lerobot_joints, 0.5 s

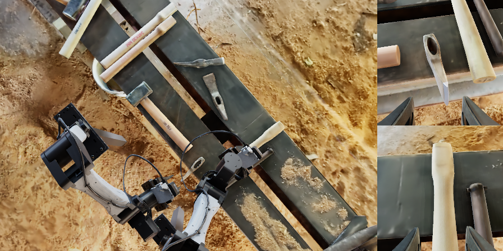R joints 18 92 37 14 15 13, 392 -169 72, 77 -2 -63, -3 -100 0, 39. L joints -90 106 60 -33 -55 -75, 139 -89 81, 82 -11 -56, -14 -99 -1, 42. Camera 234 -55 1362, 5 6 -100, 77 -64 0
{"right_j1.pos": 17.7, "right_j2.pos": 92.1, "right_j3.pos": 37.4, "right_j4.pos": 13.5, "right_j5.pos": 15.2, "right_j6.pos": 12.7, "right_grip.pos": 40, "left_j1.pos": -89.9, "left_j2.pos": 105.8, "left_j3.pos": 60.1, "left_j4.pos": -32.9, "left_j5.pos": -54.7, "left_j6.pos": -75.2, "left_grip.pos": 43}

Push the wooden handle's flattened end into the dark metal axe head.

{"right_j1.pos": 16.7, "right_j2.pos": 100.5, "right_j3.pos": 39.8, "right_j4.pos": 19.8, "right_j5.pos": 14.4, "right_j6.pos": 12.0, "right_grip.pos": 49, "left_j1.pos": -89.2, "left_j2.pos": 112.8, "left_j3.pos": 56.9, "left_j4.pos": -20.2, "left_j5.pos": -61.5, "left_j6.pos": -73.6, "left_grip.pos": 52}
